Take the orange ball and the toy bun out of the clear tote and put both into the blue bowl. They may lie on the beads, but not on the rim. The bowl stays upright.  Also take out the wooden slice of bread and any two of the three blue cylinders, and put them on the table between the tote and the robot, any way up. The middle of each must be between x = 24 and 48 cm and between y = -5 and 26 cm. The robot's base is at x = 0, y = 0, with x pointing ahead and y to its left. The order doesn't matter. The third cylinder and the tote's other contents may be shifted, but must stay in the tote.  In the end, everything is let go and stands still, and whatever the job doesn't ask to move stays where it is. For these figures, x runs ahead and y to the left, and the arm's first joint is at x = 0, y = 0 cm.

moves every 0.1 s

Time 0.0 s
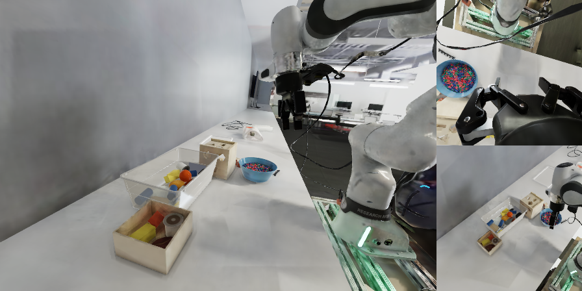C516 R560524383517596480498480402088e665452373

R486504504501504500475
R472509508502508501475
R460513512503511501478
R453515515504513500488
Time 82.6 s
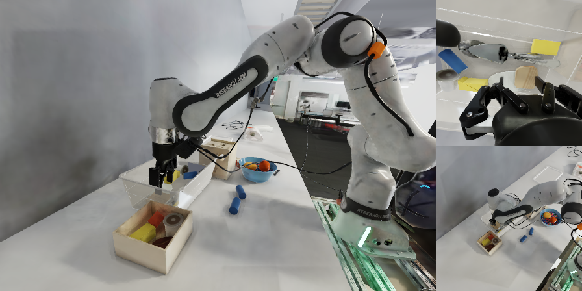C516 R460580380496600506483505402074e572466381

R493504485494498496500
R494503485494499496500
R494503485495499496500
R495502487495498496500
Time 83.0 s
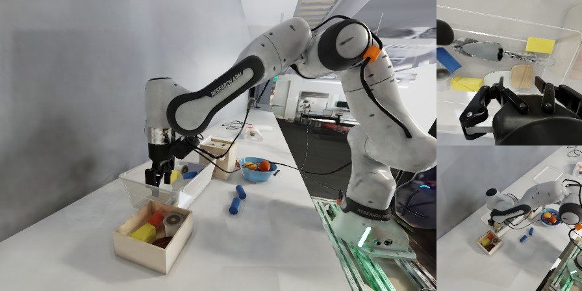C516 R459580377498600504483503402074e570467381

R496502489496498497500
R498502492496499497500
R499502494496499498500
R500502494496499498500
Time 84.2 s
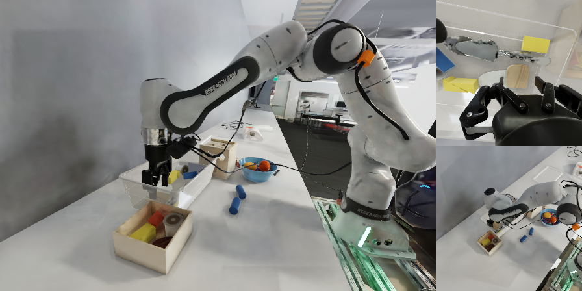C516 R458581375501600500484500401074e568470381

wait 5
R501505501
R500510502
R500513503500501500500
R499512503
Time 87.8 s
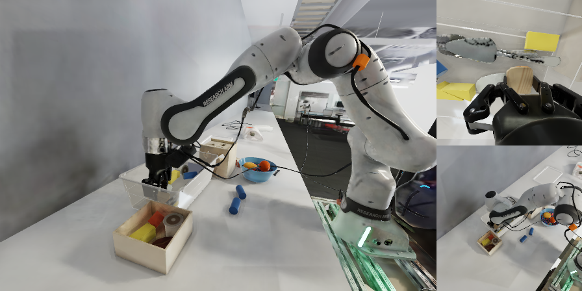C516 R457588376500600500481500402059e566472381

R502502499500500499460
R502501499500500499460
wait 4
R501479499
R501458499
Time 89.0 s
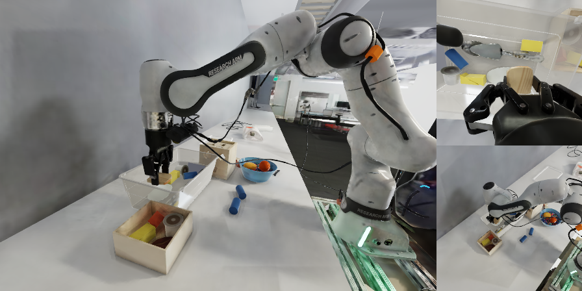C516 R458567377501600502481502402059e572466380

R497444497
R496469496
R495489496497499500490
R494500496497499500490
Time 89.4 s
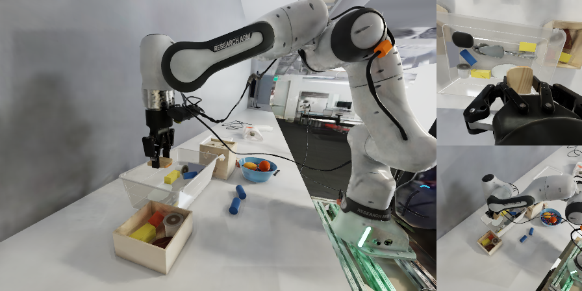C516 R459556377501600502481503402059e576462380

R493501496497499500490
R493500497
R493499498
R494499499
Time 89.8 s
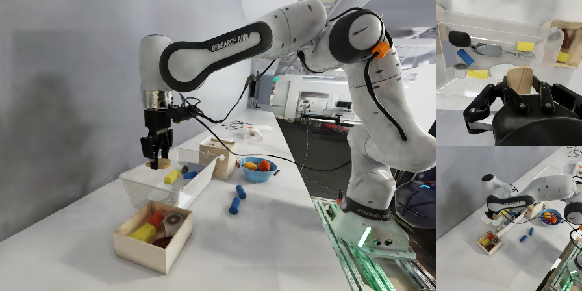C516 R458556376501600500481501402059e575463380

R496499500
hold
hold
hold
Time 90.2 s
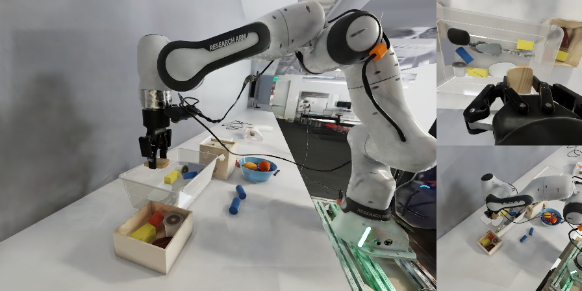C516 R457556376501600500482500402059e574464380

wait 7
R515499494
R529499488
R541499483
R550497480
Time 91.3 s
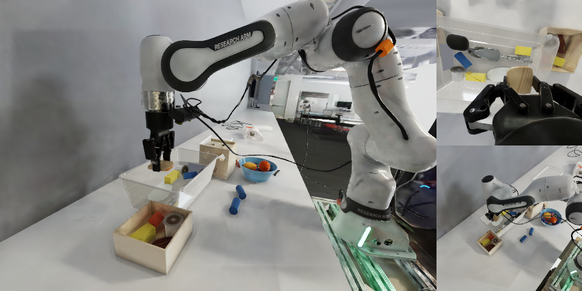C516 R462557372503600499483500401059e577461379

R553495479501502502490
R554495480501502503490
R555496480501503503490
R556498480501503504490
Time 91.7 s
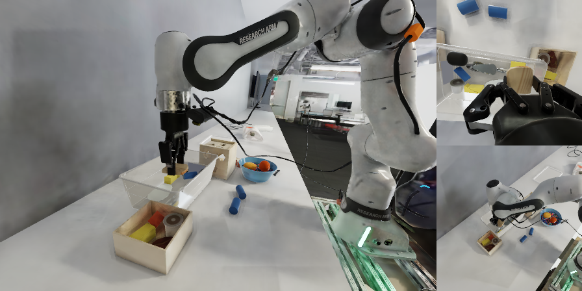C516 R475555366504600499483500401059e587454378

R555498481501503504490
R555499481501502504490
R555499481501502504490
R554500481501503504490
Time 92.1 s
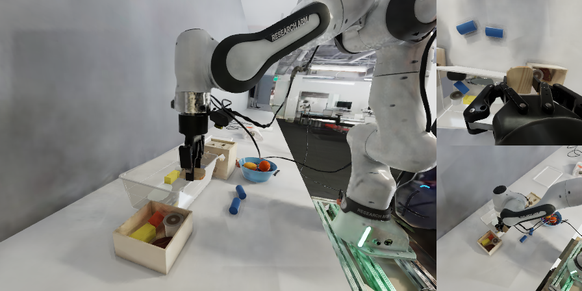C516 R489555360504600499484500401059e599449376

R552505482501503504490
R551511482501503504490
R549515483501503504490
R543525486501503504490
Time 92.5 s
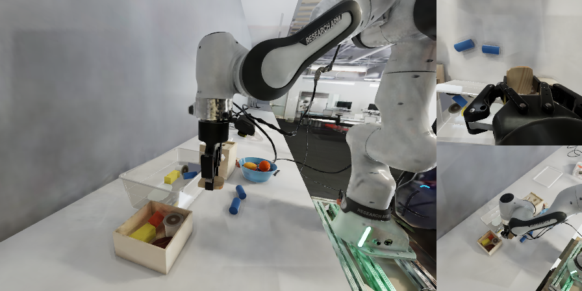C516 R502559354504600500483500401059e608446374

R538532488501503504490
R532536490500502504490
R525541493500502503490
R519544495500502503490
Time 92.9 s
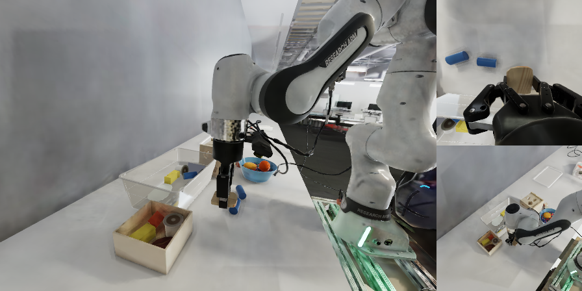C516 R511569351503600500483500401059e611445373

R513543496500503503490
R508534497500503503490
R505531497500502503490
R503527497501502503490
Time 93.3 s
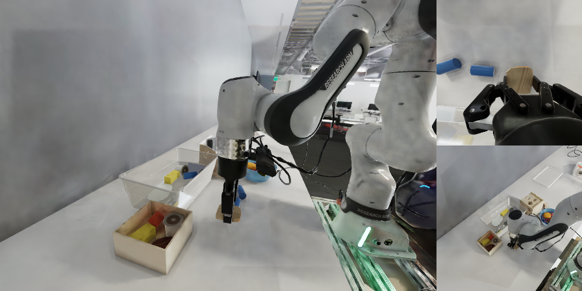C516 R514579351503600499482500402059e607446373

R502525497501501503490
R502523498501501503490
R501520498501501503490
R501517499502501503490
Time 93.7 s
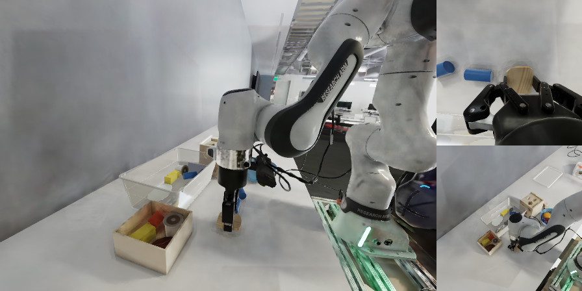C516 R515585350503600499482499402059e604447373

R501515500502501503490
R501513499502501503490
R501513499501501503490
R501512499501501503490
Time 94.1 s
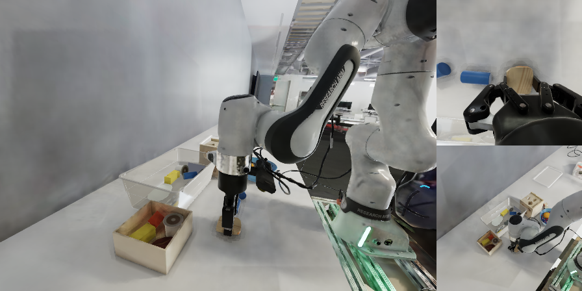C516 R515588350503600499482499402059e602448373

R501510499501501503490
R501507500501501503490
R500505500501501503490
R500503500502501503490
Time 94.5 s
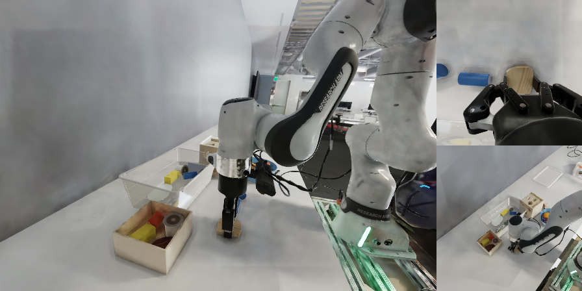C516 R515589350503600499482499402059e601448373

R500503500502501503490
R500503500502501503490
R501503500
R501502501
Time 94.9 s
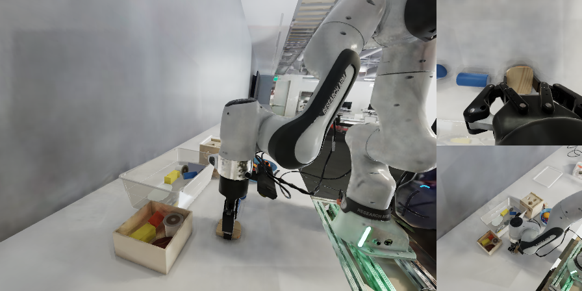C516 R515590349501600500481500402059e601448373

R501501502
R500500502
R500499502
hold
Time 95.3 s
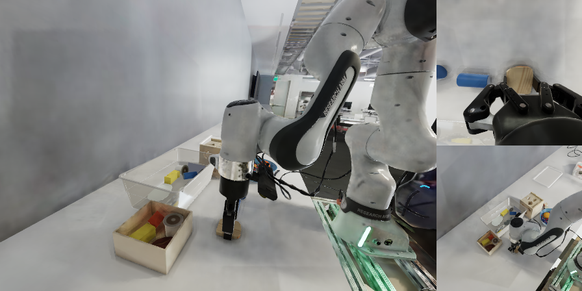C516 R515590350500600500481500402059e601448373

hold
R500499500500500500529
R500499500500500500529
R500499500500500500529
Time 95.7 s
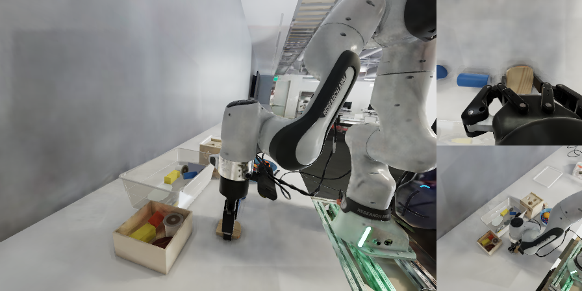C516 R515590350500600500481500402072e601448373

R500499500500500500521
R500499500500500500512
hold
hold
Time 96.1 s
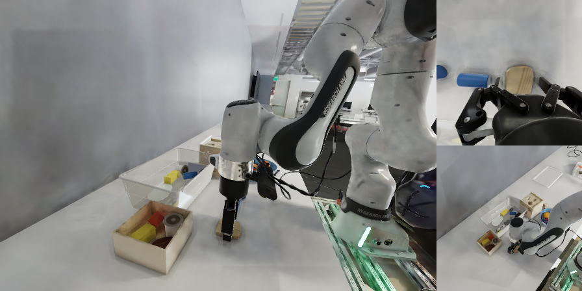C516 R515590350500600500481500402088e601448373

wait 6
R501477500
R501455500
R502434500
R502421498
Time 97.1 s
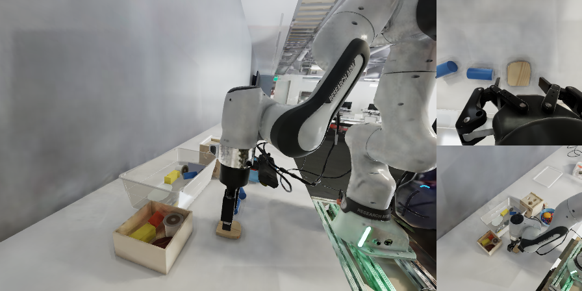C516 R514580351499600501480501402088e608446373

R504417497
R505418496
R505444496498498498500
R504469496497498498500
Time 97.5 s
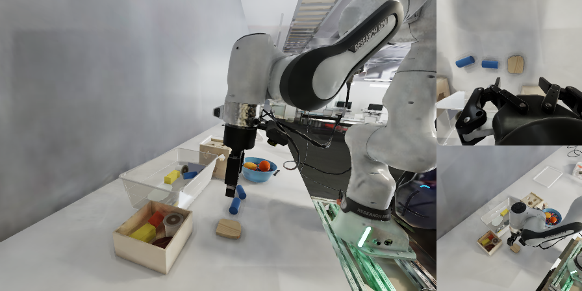C516 R514557351497600502480502402088e623443373

R503490497497498497500
R502502497497498496500
R502504497498498496500
R501504496498498497500
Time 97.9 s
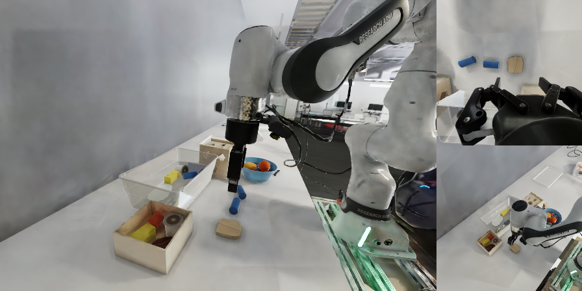C516 R515556351498600502480501402088e625443373

R500503496498499497500
R498502497
R497501498
R497500499
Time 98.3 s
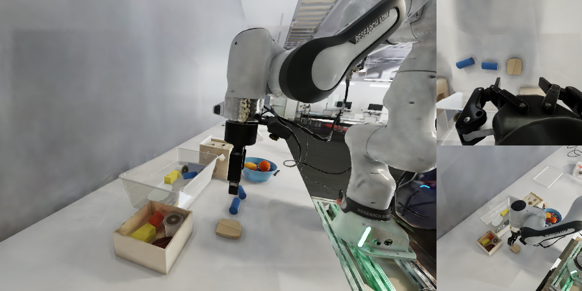C516 R516556350500600500481500402088e623443373

R498499500
hold
hold
hold
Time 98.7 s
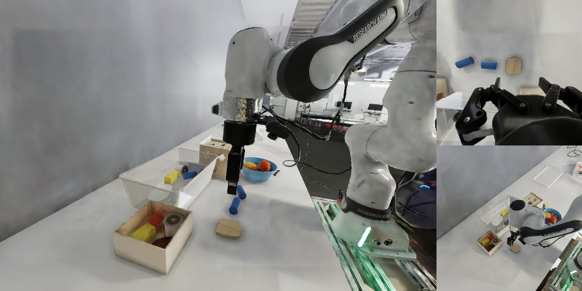C516 R515556349501600500481500402088e623443373

hold
hold
hold
hold
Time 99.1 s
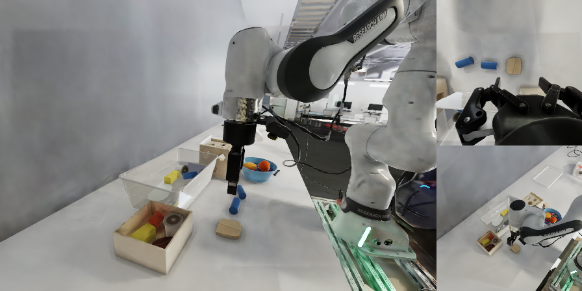C516 R515556349501600500481500402088e623443373

hold
hold
hold
hold
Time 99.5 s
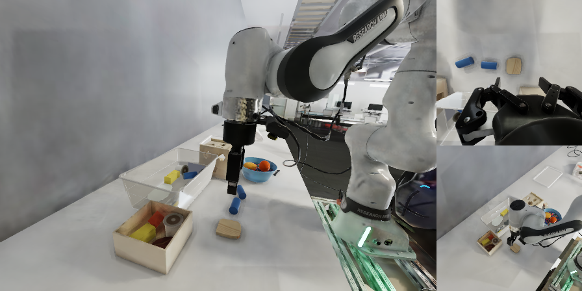C516 R515556349501600500481500402088e623443373

hold
hold
hold
hold
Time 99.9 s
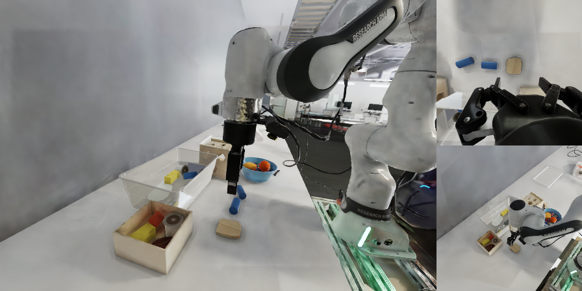C516 R515556350501600500481500402088e623443373

done
